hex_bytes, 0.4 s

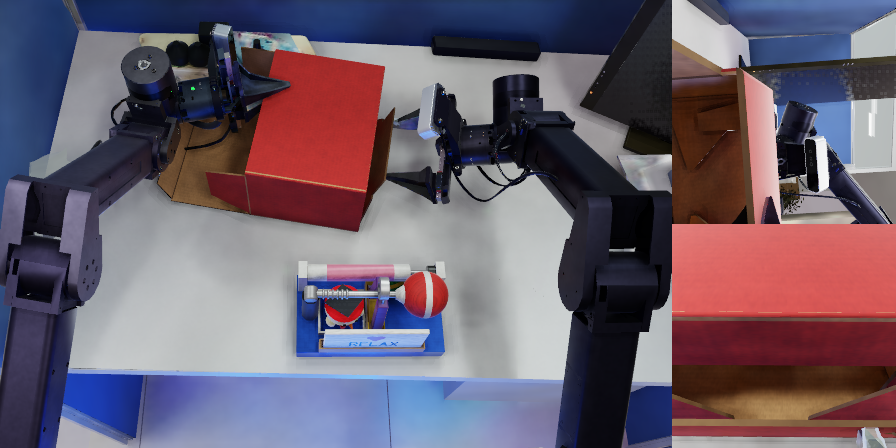R 131 796 499, -92 37 13, 15 1 99, 87. L -39 745 569, 97 -2 24, -1 -100 -4, 3. Camera 868, 5 90 43, 100 -5 0

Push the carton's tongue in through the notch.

7F87FD80380080080000A7F97FB7FF7FC803806FFF
